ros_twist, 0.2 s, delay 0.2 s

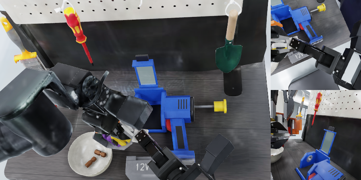R 430 -49 165, 72 67 -17, 1 -27 -96, 7. L 432 -20 211, 1 -27 -96, -93 35 -11, 22. Camera 154 -200 856, 49 23 -84, 12 -97 -19

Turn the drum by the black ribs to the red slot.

right_twist: {linear: {x: 0.000, y: 0.000, z: 0.000}, angular: {x: 0.00, y: 0.00, z: 0.00}}
right_gripper: {position: 0.000}
left_twist: {linear: {x: 0.016, y: -0.002, z: 0.002}, angular: {x: -0.03, y: 0.07, z: 0.34}}
left_gripper: {position: 0.022}
